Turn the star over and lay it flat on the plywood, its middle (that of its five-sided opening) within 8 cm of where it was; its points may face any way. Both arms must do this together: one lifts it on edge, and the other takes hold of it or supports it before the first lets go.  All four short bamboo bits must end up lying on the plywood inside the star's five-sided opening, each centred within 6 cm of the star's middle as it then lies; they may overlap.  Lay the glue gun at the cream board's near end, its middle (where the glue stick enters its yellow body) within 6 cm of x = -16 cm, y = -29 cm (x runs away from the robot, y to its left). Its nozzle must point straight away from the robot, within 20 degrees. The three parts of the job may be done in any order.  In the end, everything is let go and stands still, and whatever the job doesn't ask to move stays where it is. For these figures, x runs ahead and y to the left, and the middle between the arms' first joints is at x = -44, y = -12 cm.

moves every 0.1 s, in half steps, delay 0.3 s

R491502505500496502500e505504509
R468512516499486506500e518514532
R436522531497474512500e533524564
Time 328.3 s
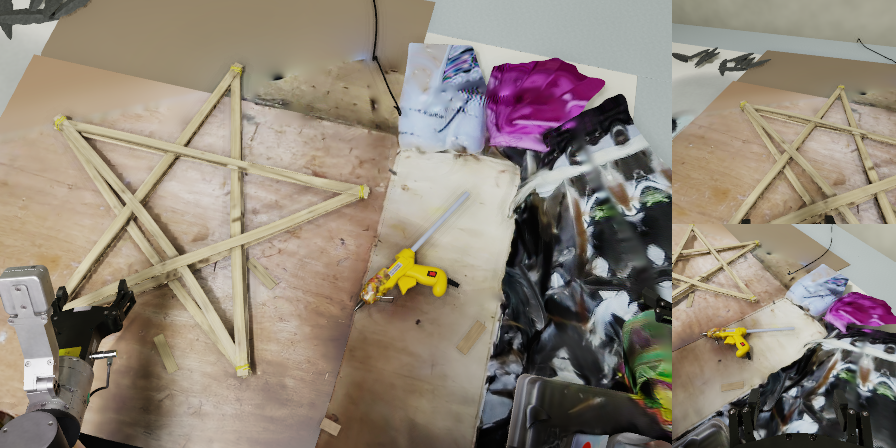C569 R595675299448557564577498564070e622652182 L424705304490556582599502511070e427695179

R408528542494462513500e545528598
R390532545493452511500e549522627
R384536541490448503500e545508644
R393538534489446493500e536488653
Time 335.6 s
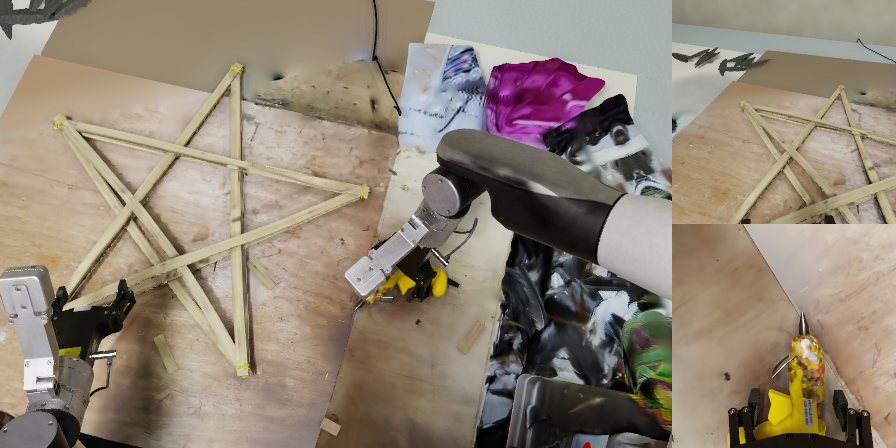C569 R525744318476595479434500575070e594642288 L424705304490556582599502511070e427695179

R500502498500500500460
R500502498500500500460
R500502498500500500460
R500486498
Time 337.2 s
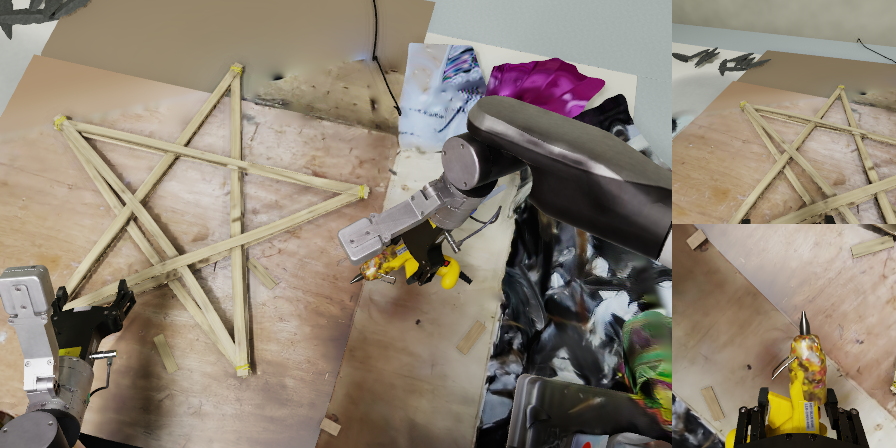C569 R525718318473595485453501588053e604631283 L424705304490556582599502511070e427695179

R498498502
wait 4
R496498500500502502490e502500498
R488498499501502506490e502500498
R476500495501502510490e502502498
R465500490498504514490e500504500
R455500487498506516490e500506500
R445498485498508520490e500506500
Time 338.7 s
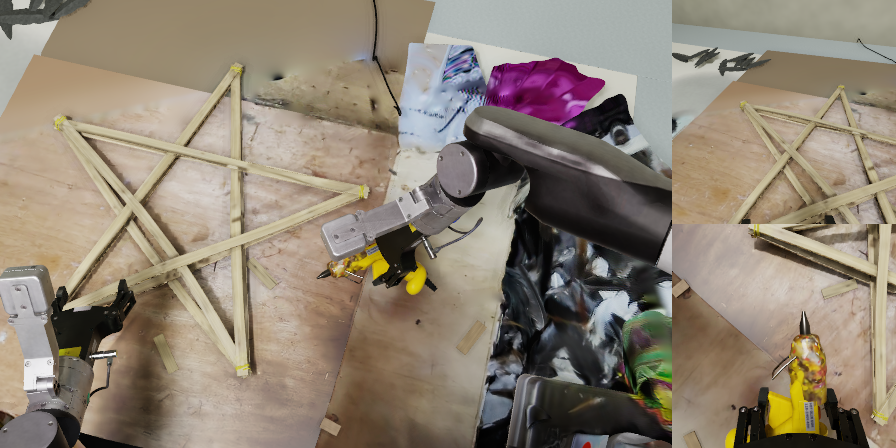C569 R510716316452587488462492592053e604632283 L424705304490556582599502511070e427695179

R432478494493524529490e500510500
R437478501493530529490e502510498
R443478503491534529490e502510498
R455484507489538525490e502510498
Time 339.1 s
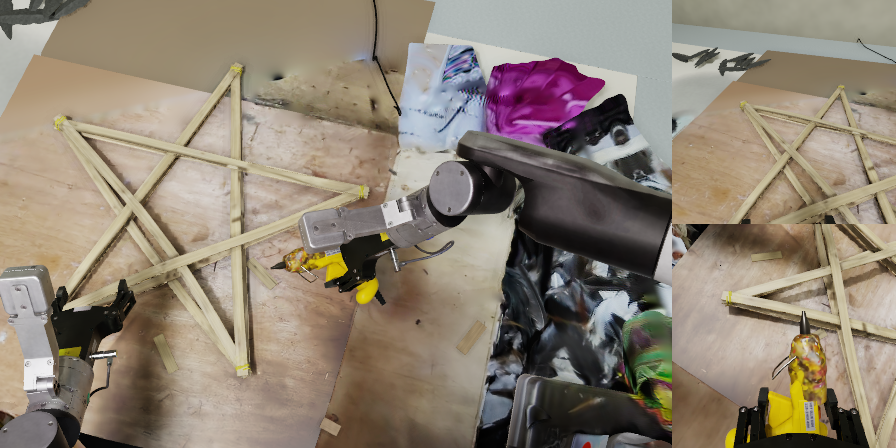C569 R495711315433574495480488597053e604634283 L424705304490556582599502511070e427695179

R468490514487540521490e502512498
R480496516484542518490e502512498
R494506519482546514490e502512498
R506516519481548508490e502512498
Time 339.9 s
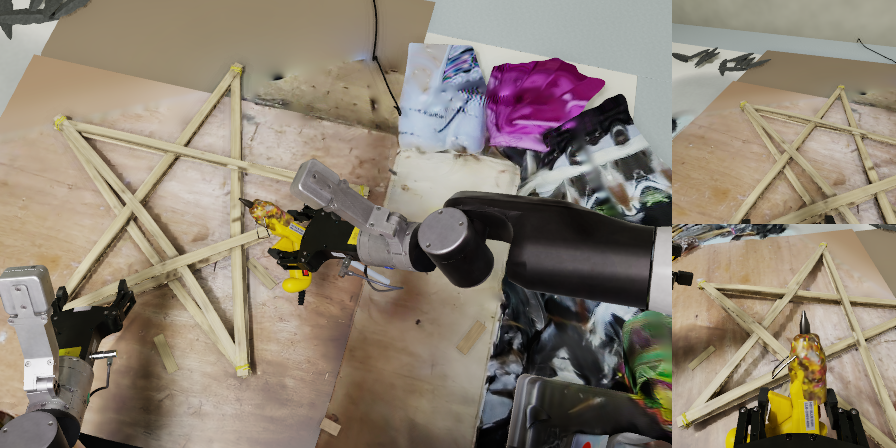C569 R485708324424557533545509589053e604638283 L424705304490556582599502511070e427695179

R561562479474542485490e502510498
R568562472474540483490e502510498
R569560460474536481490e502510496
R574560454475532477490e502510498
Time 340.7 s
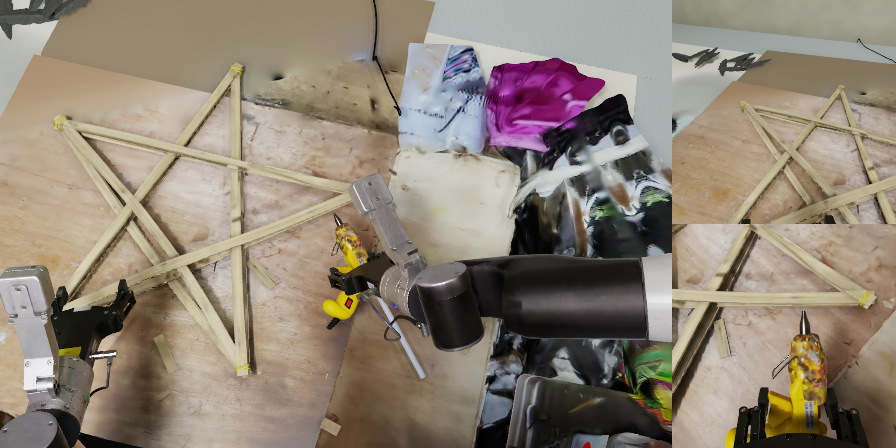C569 R511730316467584544590514541053e605642282 L424705304490556582599502511070e427695179

R548526451484512482490e500506498
R541518459488510484490e500504498
R530514467491506489490e500504498
R516508480495504495490e500502498
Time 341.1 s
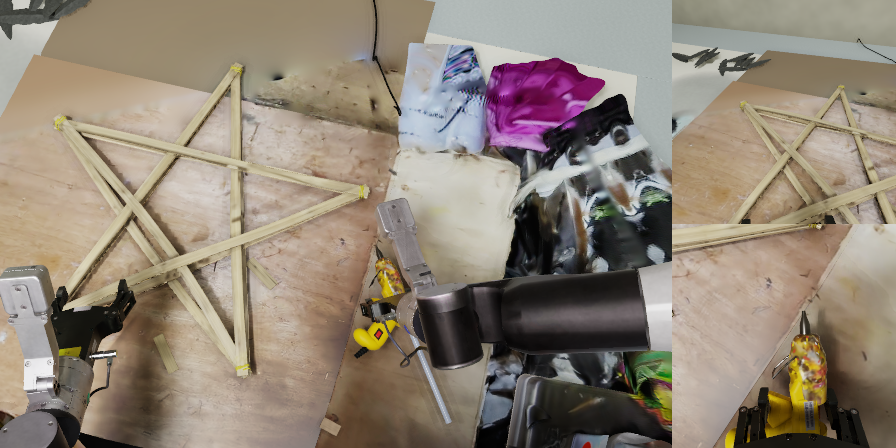C569 R523737306486593535596504526053e605643282 L424705304490556582599502511070e427695179

R507506489e500502500
R505504495
R502502496
R502502496
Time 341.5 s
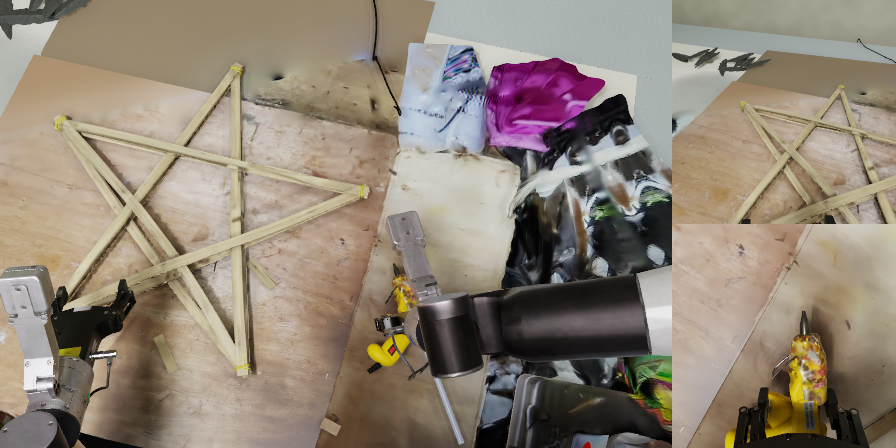C569 R527738302492595531597501523053e605643281 L424705304490556582599502511070e427695179

R502502496
R502502496
hold
hold
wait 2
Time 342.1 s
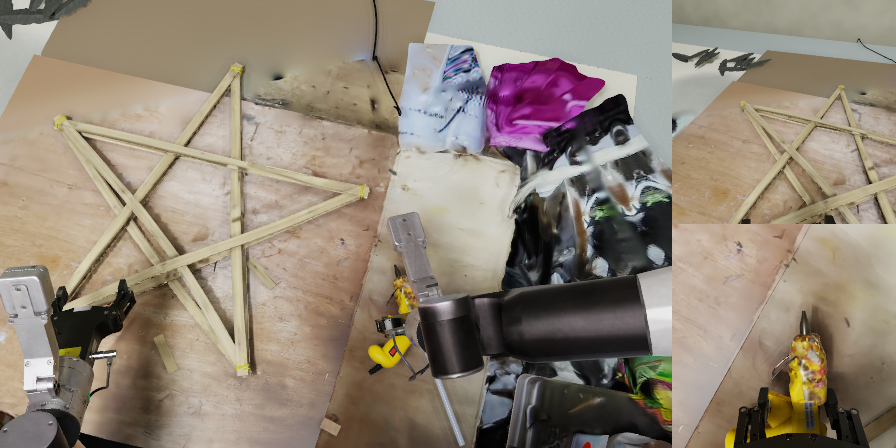C569 R527739301492595531597501523053e605644282 L424705304490556582599502511070e427695179

R500512500
R500524500500498498490
R500528500
R498526500
R498524500
R498514500500500500514
R498504500500500500514
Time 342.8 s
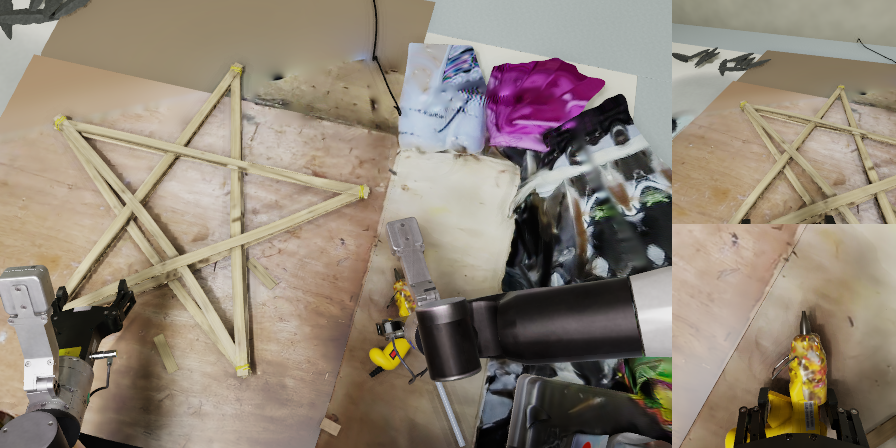C569 R527743301493595531597500523053e604645282 L424705304490556582599502511070e427695179

R500502500500500500512
hold
hold
hold
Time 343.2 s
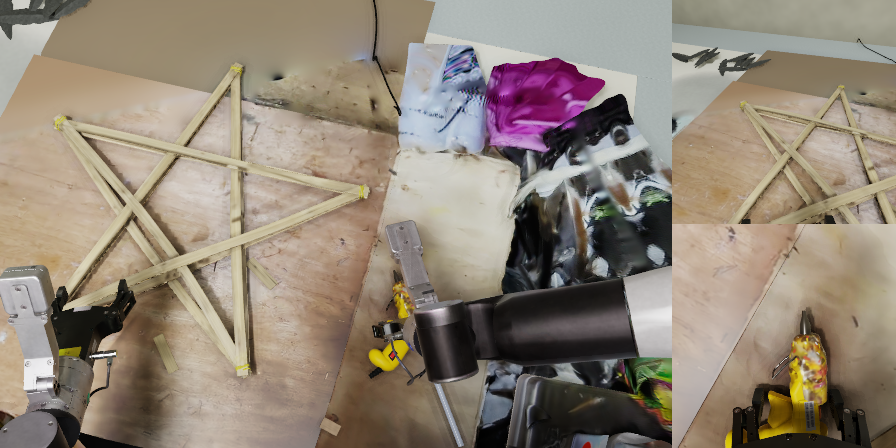C569 R527745301493595531597500523065e603646282 L424705304490556582599502511070e427695179

hold
R500466500
R498430500
R521406513499502512481
R546400522495506522481
R575408531493514529487
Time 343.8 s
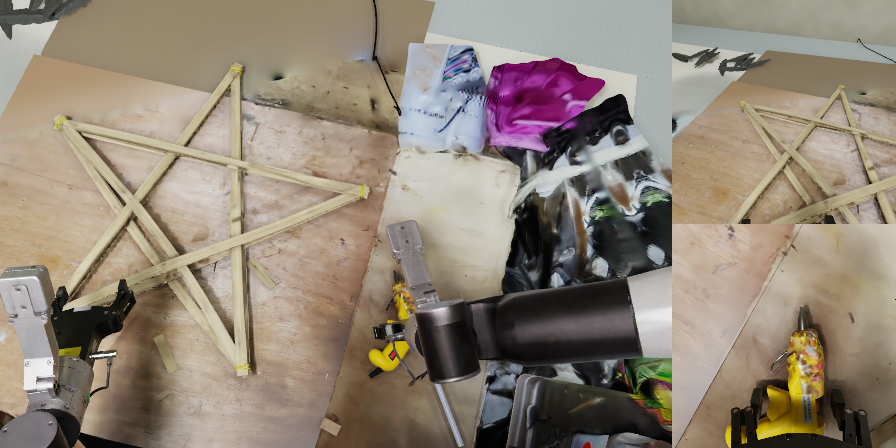C569 R528739300493595530597499523065e608643279 L424705304490556582599502511070e427695179

R580414536494514536500
R557450525498512520500
R523480513502506504500
R498496500
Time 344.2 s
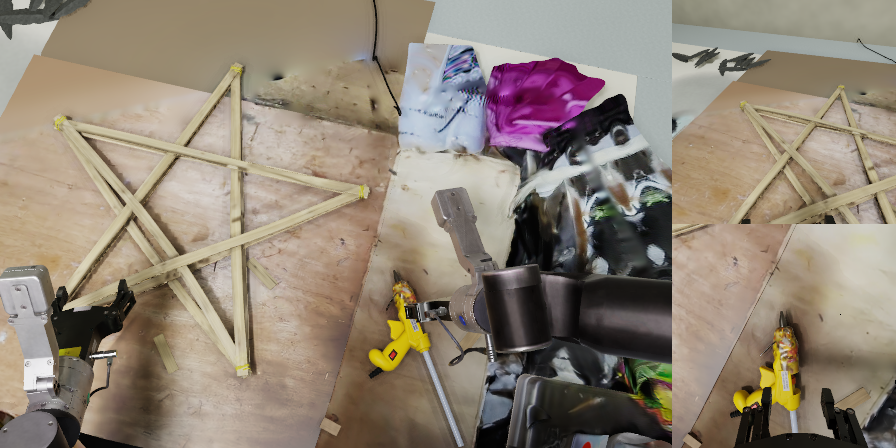C569 R539721304475594525596520519047e622636266 L424705304490556582599502511070e427695179

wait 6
L497502506500498500500e502502504
L488510519500492496500e506506519
L478520536499484492500e512510538
L472530551497478488500e519514557
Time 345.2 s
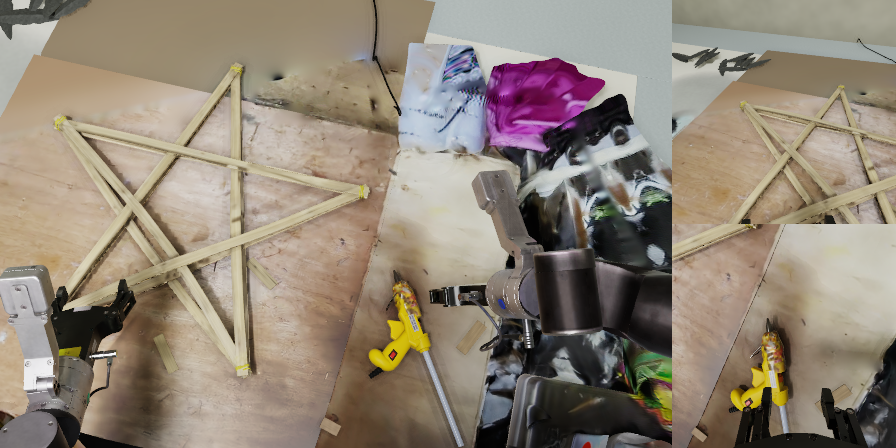C569 R542719306474593526596522516047e628634258 L424705305489556582599502512070e427696180

L474536565498474486500e524514573
L481544574494472485500e528510588
L493546578490472485500e530504600
L507544579488472484500e534494607
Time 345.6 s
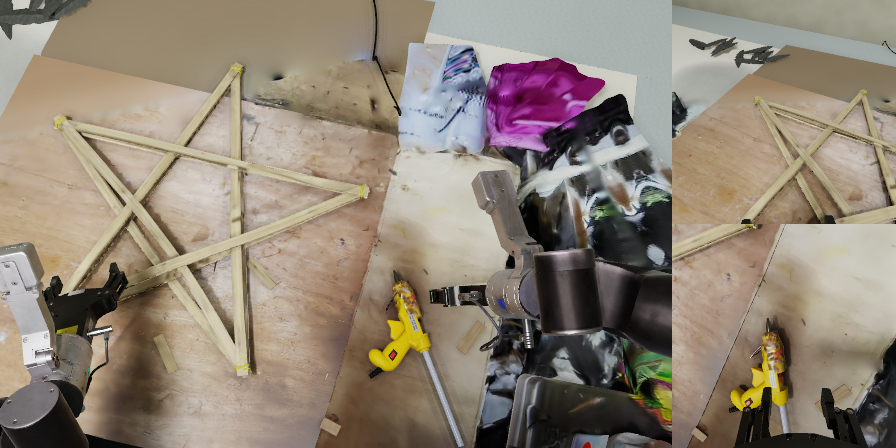C569 R542719306474593526596522516047e628634258 L418711314481559579596495527070e430697190

L523540575484474486500e535486609
L536534569481476490500e535476609
L545522560481480492500e534468603
L551514548478484495500e533464593
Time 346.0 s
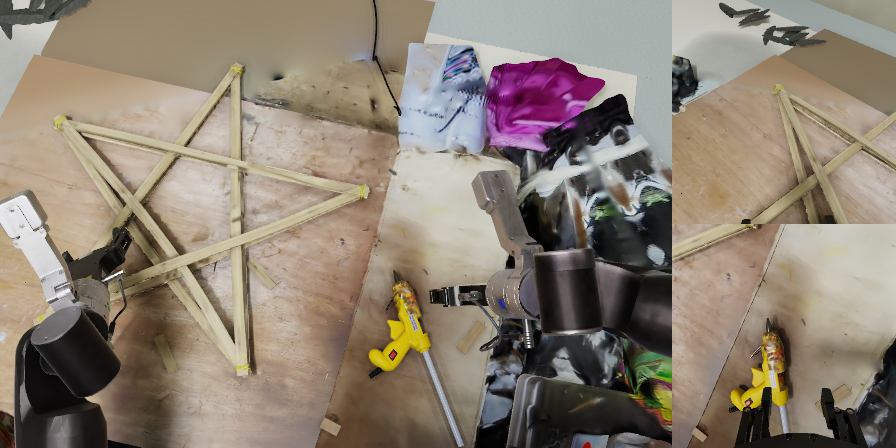C569 R542719306474593526596522516047e628634258 L417722328472569567587490548070e437697209

L548506536480488498500e531462580
L543498527482492500500e527464564
L532496516486494500500e521472547
L521492511492496501500e513482528
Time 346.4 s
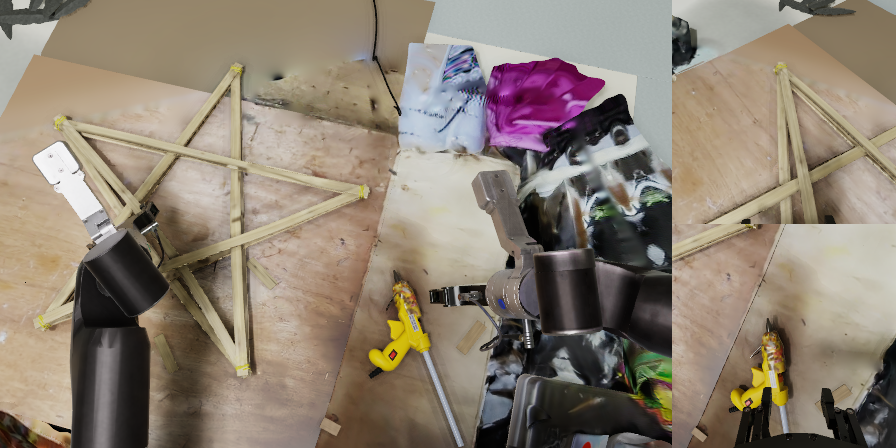C569 R542719306474593526596522516047e628634258 L426726337467579551580495560070e443691227

L509496505e505492513
L504498502
hold
hold
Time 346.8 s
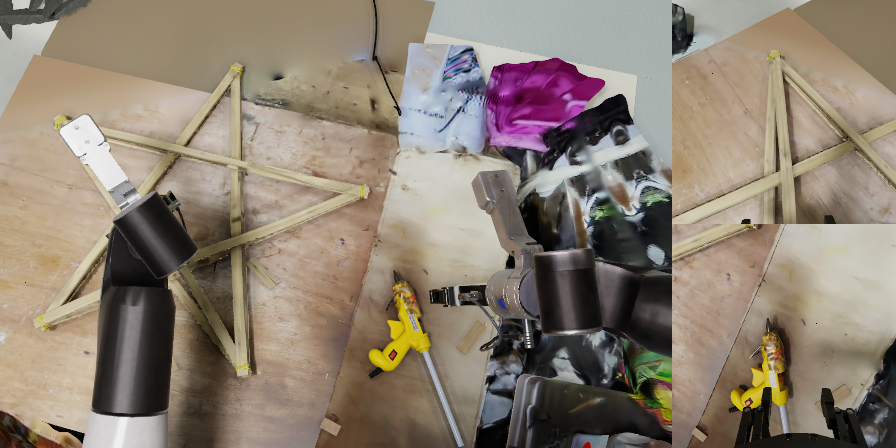C569 R542719306474593526596522516047e628634258 L430726339465582544578500563070e446687234

hold
L497528508502502500476
L494558513502504500476
L487550505498502502483
L492536499498500502491
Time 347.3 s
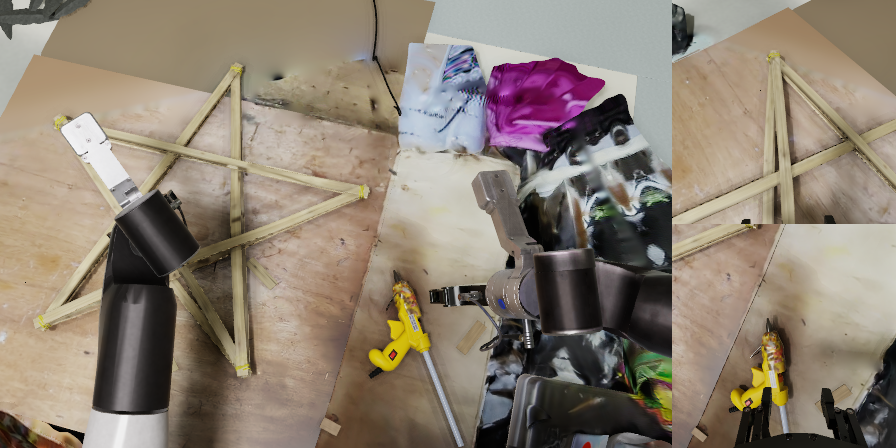C569 R542719306474593526596522516047e628634258 L431727340465582546578498562063e445686234

L496530502502500500494
L496530498
L495524495e482496500
L498512498498500500460e484494502
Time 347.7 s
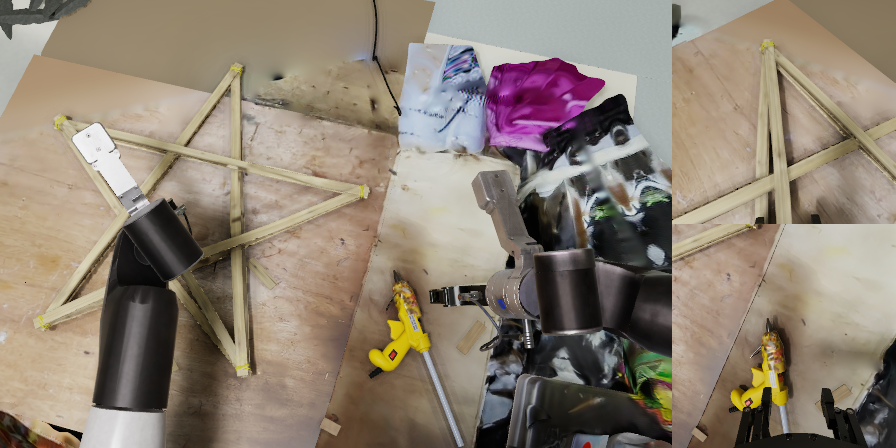C569 R542719306474593526596522516047e628634258 L430736341466582546579499561042e444686234

L492502499500500504460
L496500502500500502472
L496500500500500500485
L496500500500500500486
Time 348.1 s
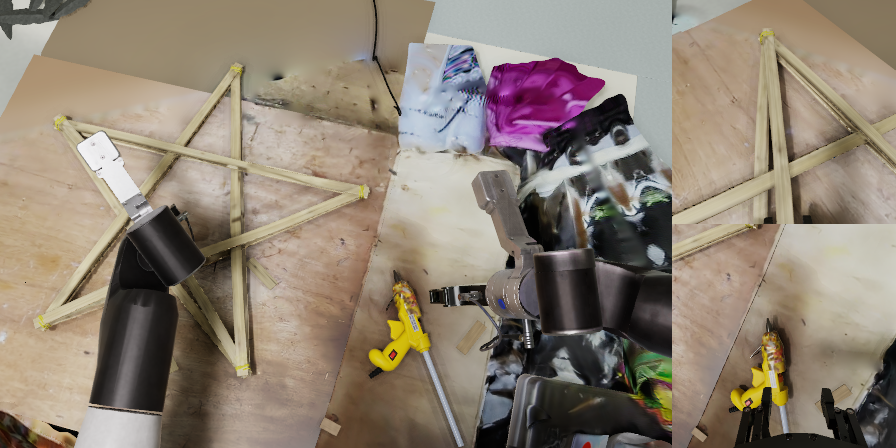C569 R542719306474593526596522516047e628634258 L430739340466582545579499561016e442686234

L498500500500500500486
L498488500
L498478500
L500460504502500496490
L501450508505500493490
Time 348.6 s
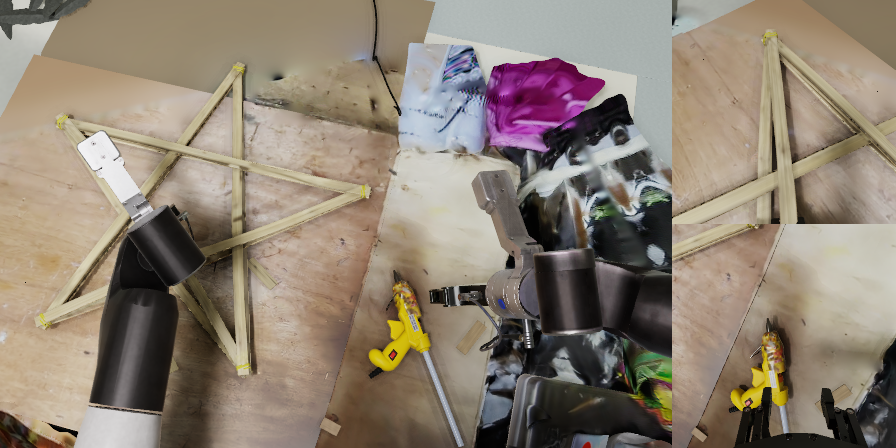C569 R542719306474593526596522516047e628634258 L430739340465582545579500561015e442686234

L504444517510498481490
L506446521513496473490
L504444521513496471490e479492504
L506442521514496469490e475490503
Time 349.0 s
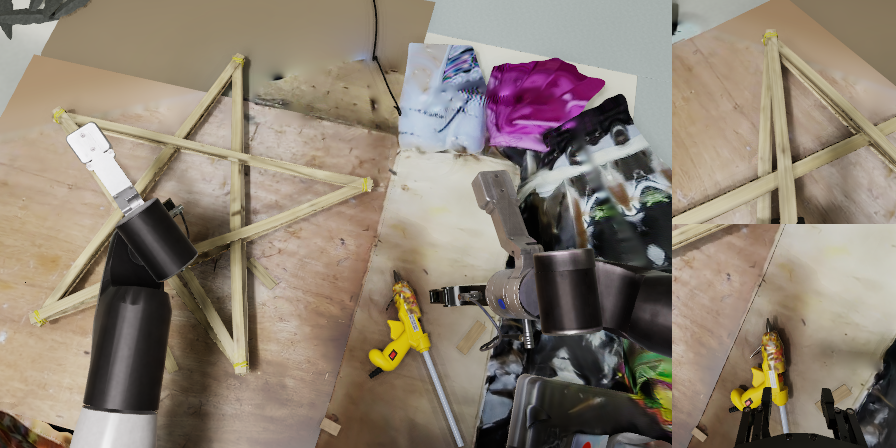C569 R542719306474593526596522516047e628634258 L431731341471583547579493561015e441686234

L503434523516494470490
L507430525516494470490
L513430526516496468490
L519430528518498468490
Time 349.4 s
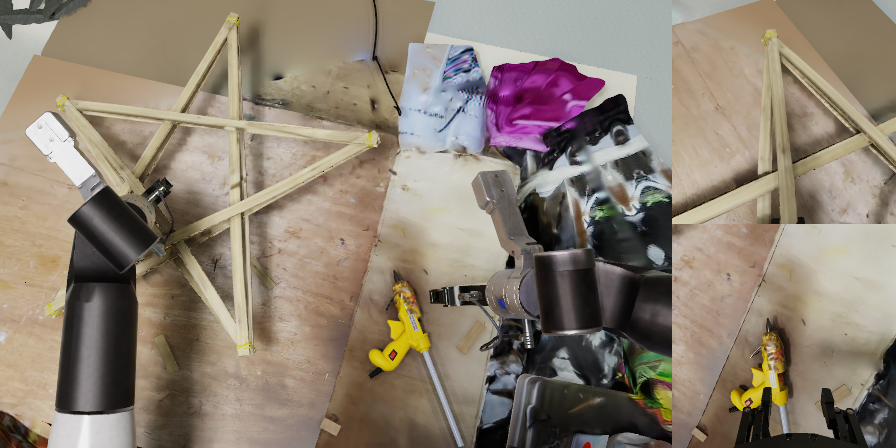C569 R542719306474593526596522516047e628634258 L433720345489583554573470562015e439684235

L519436526516498468490e479486506
L521440527516498470490e475486505
L513444526515496472490
L521444527516496468490
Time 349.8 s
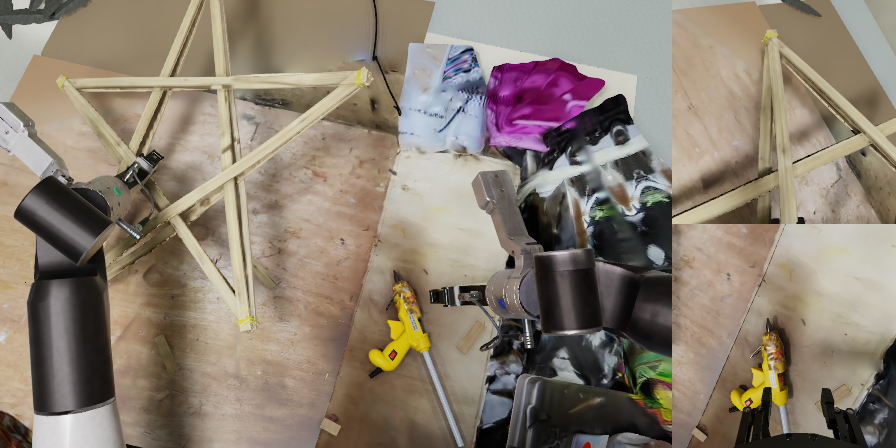C569 R542719306474593526596522516047e628634258 L437708350507578562561447559015e438683236

L523448529514496467490
L527452529514496467490e485490504
L529454530516496468490e482492500
L521460529516496470490
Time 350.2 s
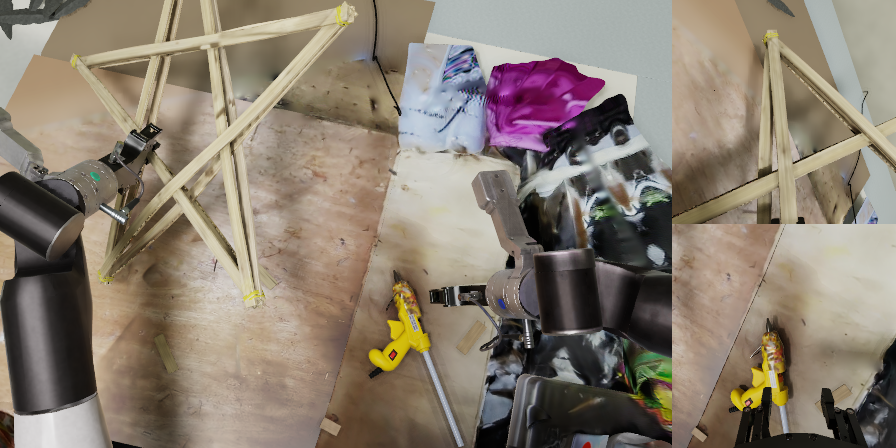C569 R542719306474593526596522516047e628634258 L440698354521569570547431555015e435681237

L529466530514498467490
L533466530514498465490
L535470530514496467490
L533474530514496467490e502500500
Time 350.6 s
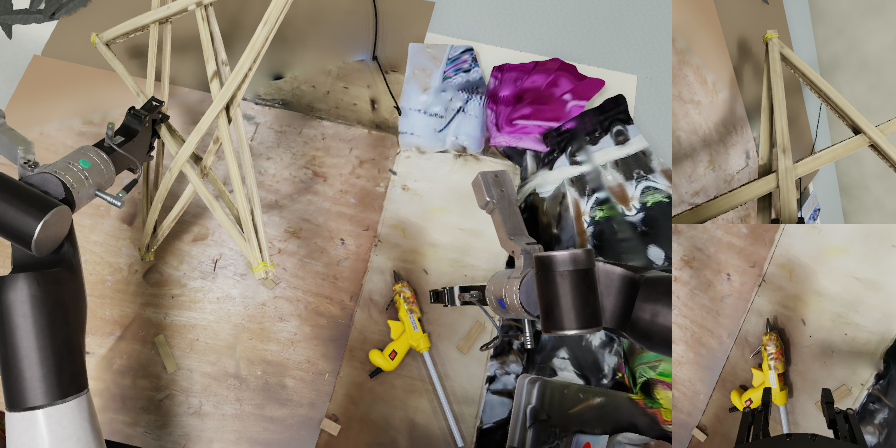C569 R542719306474593526596522516047e628634258 L446690360534555577528417548015e435681237

L535482528514498467490e498500500
L525490525511498475490
L522492519508498481490
L522488517506498483490
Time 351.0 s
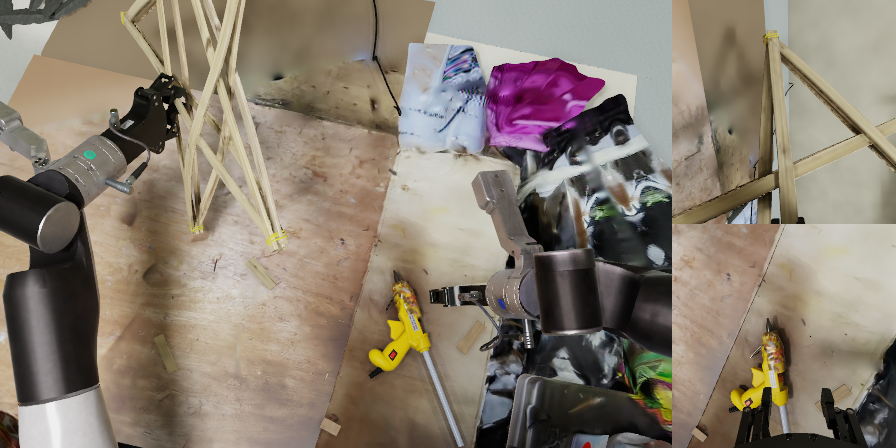C569 R542719306474593526596522516047e628634258 L453685366543538582506408539015e437681238

L518488514506498483490
L516488514508500485490e490496501
L515488512508500487490e484496498
L505496509503498494490
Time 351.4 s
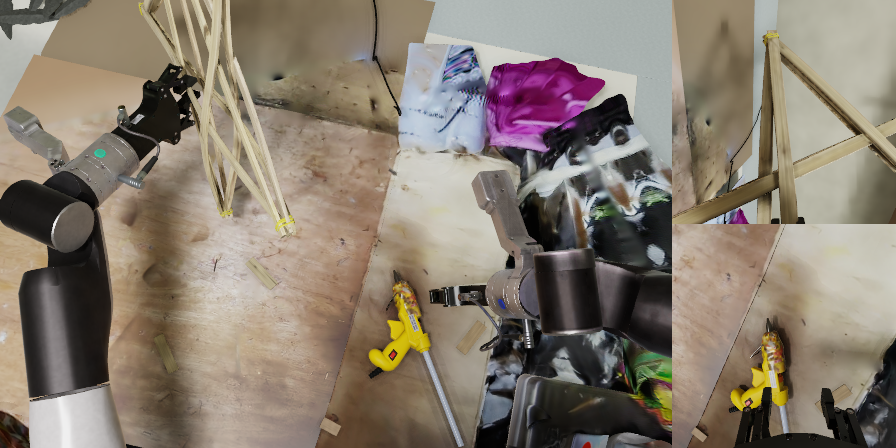C569 R542719306474593526596522516047e628634258 L456684370545529584494406535015e438681239

L509490509503498492490
L513486512505500491490
L513486510505500491490
L507488505505500495490
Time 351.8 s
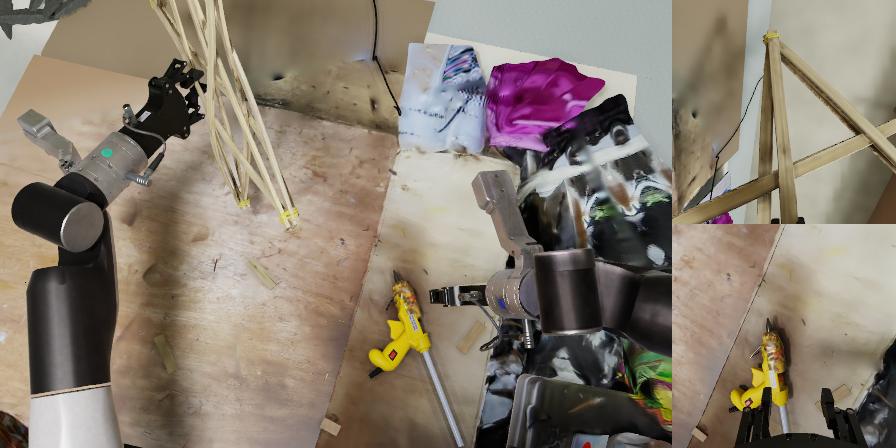C569 R542719306474593526596522516047e628634258 L458683371546523585488406532015e437681239

L504490502e490498499
L502494502e490498499
L498496502
L500492502
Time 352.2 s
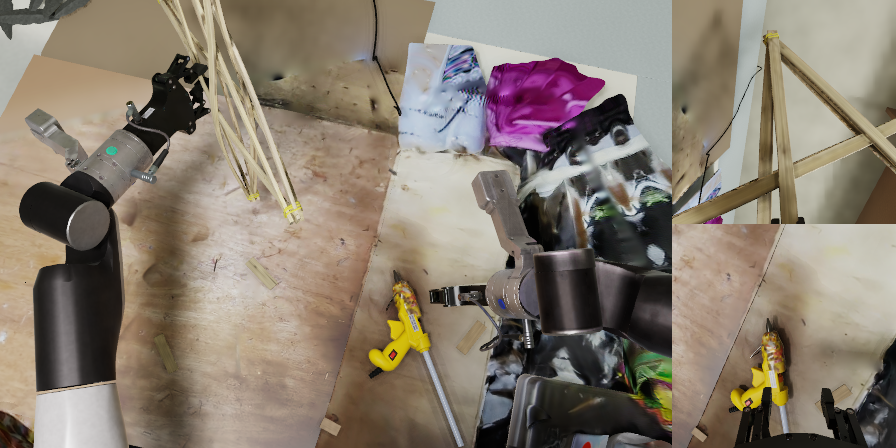C569 R542719306474593526596522516047e628634258 L460682372548519586484406530015e438680239

L504494500
L502496500
L502496500
hold
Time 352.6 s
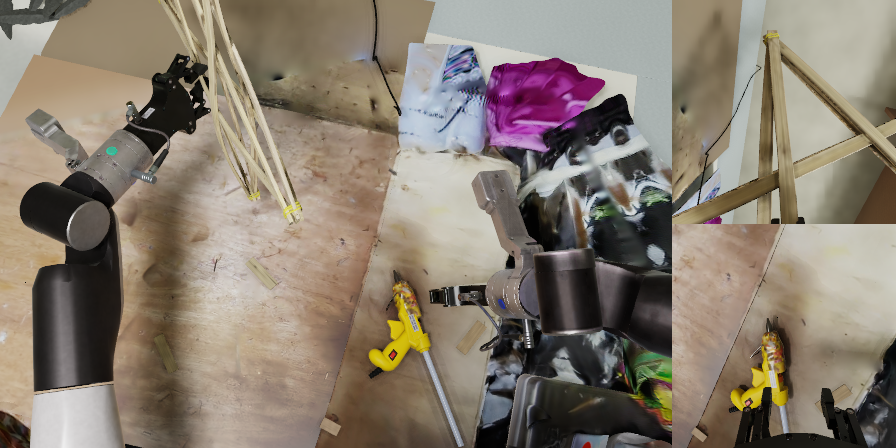C569 R542719306474593526596522516047e628634258 L460682372547519586484406530015e437680239

hold
hold
hold
R497498506e500500502
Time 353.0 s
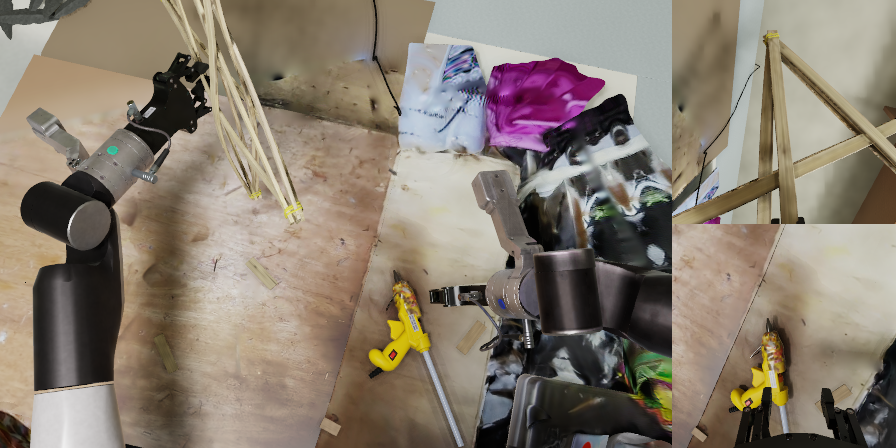C569 R542719306474593526596522516047e628634258 L460682373548519586484406530015e437680239

R491492521504500502500e495502507
R483484542508498503500e490502517
R472472563510496503500e483506528
R458460580513496506500e475510537
R445452590515496510500e469512543
R432440599517494512500e462516548
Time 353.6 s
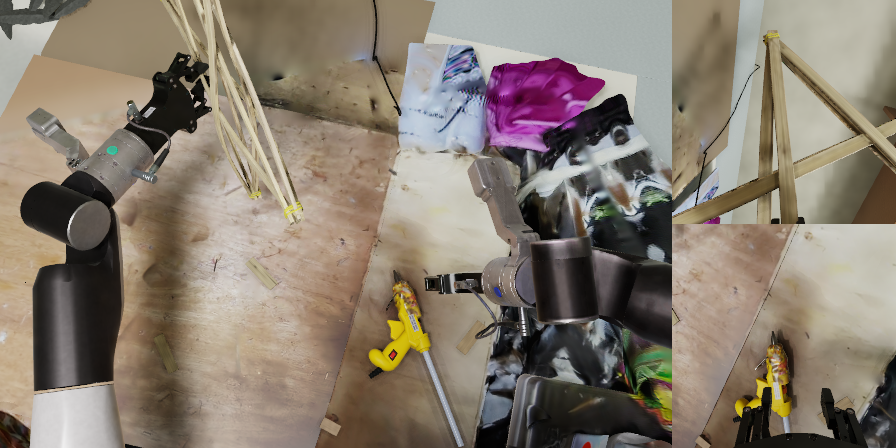C569 R538715314472591530595523519047e626635262 L460682373547519586484406530015e437680239

R419426603516496516500e454522551
R407416602516496522500e448528552
R402410597513496526500e442534552
R401406591509500529500e436540549
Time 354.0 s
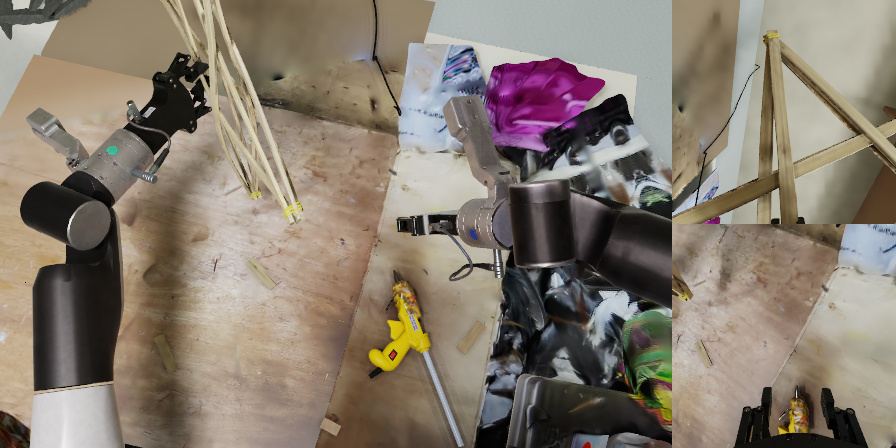C569 R525703333464585539593528525047e618638270 L460682373547519586484406530015e437680239

R399404585504502535500e430546544
R406410578498502538500e425550537
R419420569491504541500e424554531
R430432562487506545500e423558523
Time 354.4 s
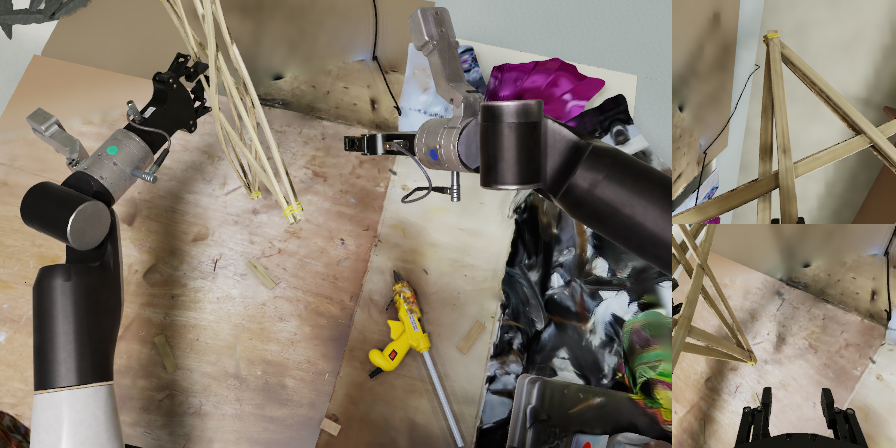C569 R506683353447572545585544528047e606645280 L460682373547519586484406530015e437680239

R443452556480506546500e424560515
R454474549475508545500e423560507
R463496542471508545500e426558499
R470518533467508544500e428556494
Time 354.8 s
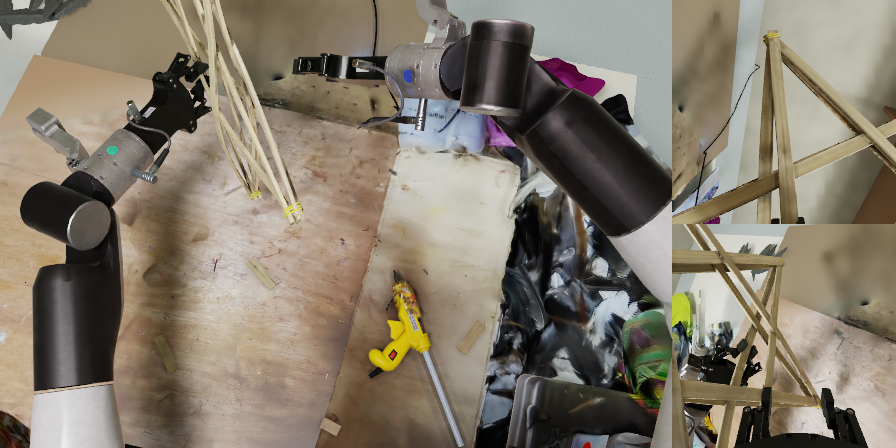C569 R492667366429557541568570521047e591656285 L460682373547519586484406530015e437680239

R475538525465506542500e433552488
R476552515465506538500e435548484
R477562505464506534500e442544481
R476564497466504532500e450536480
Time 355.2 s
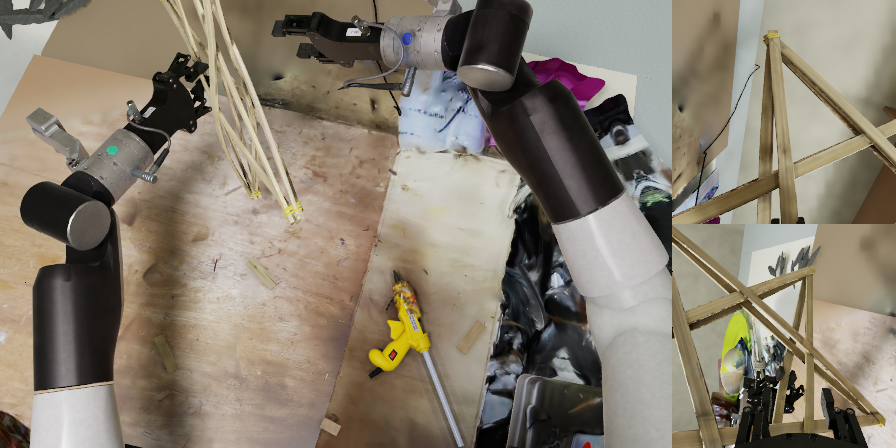C569 R486668374416541535544590501047e577666284 L460682373547519586484406530015e437680239

R479562493471502527500e458530481
R483554490475502521500e466524484
R485538490482502516500e476518485
R491526493489502509500e487512490
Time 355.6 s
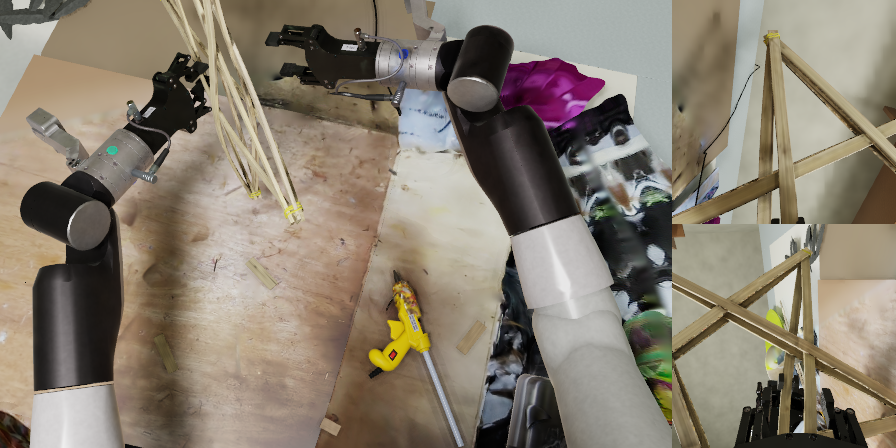C569 R482680374409529530523595479047e567673281 L460682373547519586484406530015e437680239

R496512498e495504495
R500504500
hold
hold
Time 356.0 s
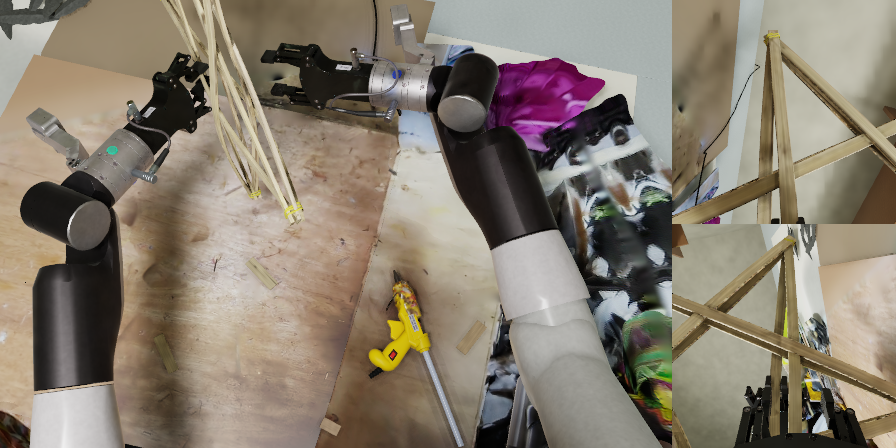C569 R480685373407524528516594471047e563676279 L460682373547519586484406530015e437680239

R502504500
R502504500
hold
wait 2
R470504494e486500498
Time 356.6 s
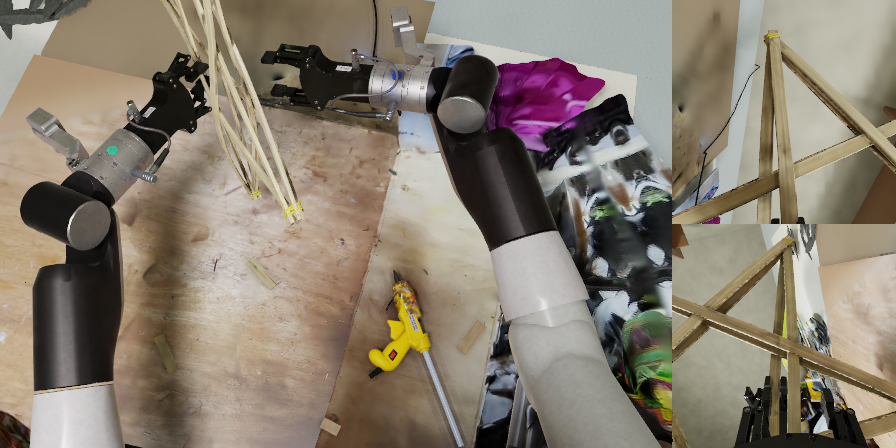C569 R480685373407524528516594470047e561676279 L460682373547519586484406530015e437680239

R416510480e459504493
R395508469e451504490
R436502476e470502494
R483500492
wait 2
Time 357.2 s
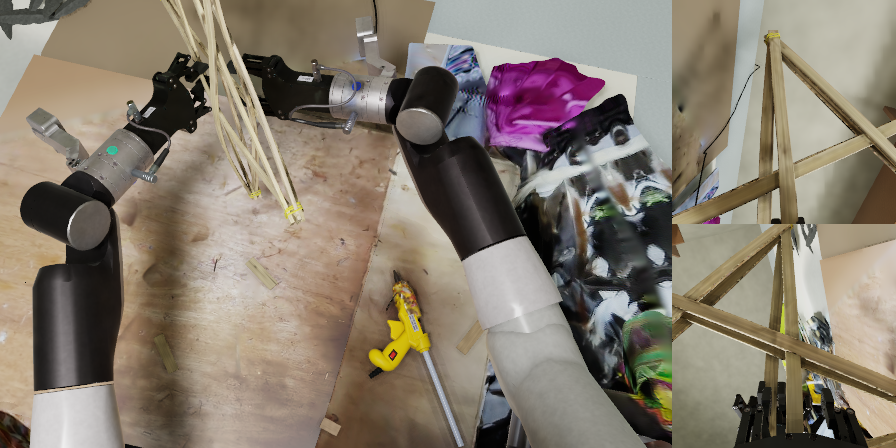C569 R465687369407524528516594470047e556677278 L460682373547519586484406530015e437680239

hold
R500496500500500500460
R500496500502498500460
R500498500502498500466
R500500500500500500485
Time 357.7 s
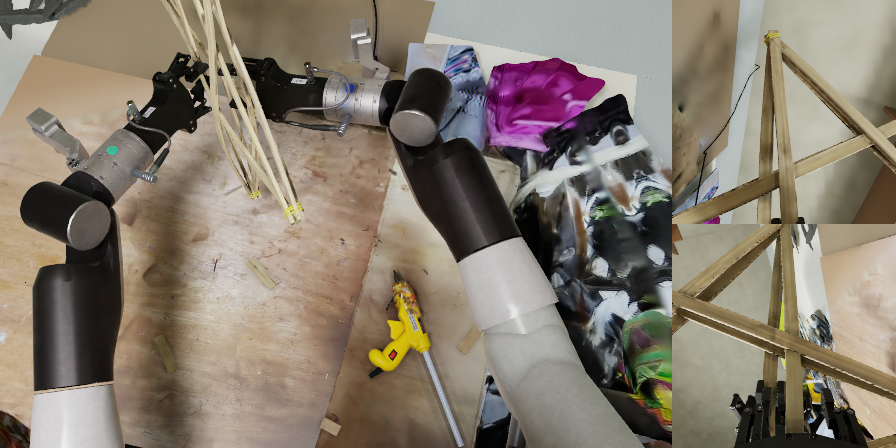C569 R465687369407524528516594470035e556677278 L460682373547519586484406530015e437680239

R500500500500500500485
R500500500500500500485
L500500500500500500526
L500500500500500500526
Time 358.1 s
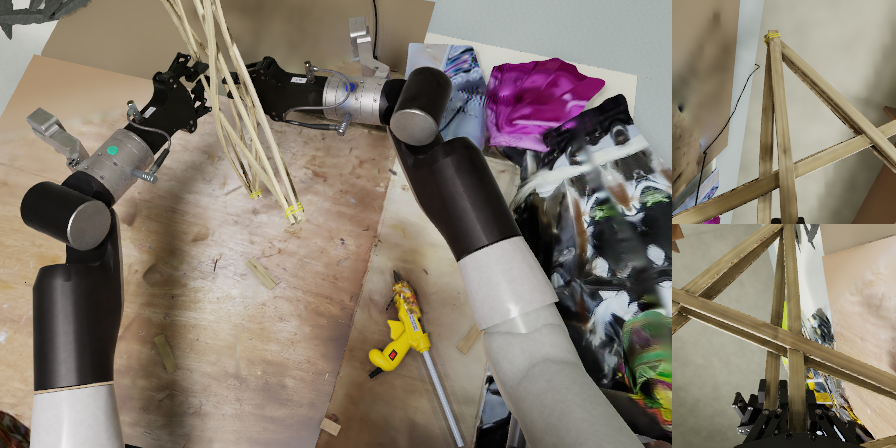C569 R465686369407524528515594471016e556677278 L460682373548519586484406530015e437680239

L500502500500500500522
R498496500 L500506500498500500506
R500496500 L500506500
R500496500 L500506500
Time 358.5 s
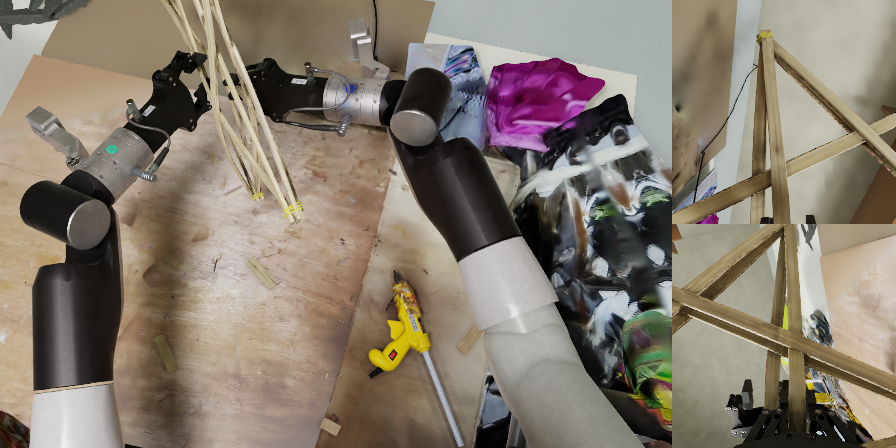C569 R465687369407525528516594470016e556677278 L460681373547518586484406529039e437680239

R500496500
L488498480
L480492465
L477498469
